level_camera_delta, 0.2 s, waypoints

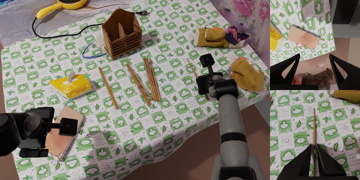R 266 795 465, -17 81 55, 96 0 29, 17. L -263 645 189, -2 100 0, 3 1 -100, 89. Camera 809, 0 88 47, 100 0 0

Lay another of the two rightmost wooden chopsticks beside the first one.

R500497501500500500502
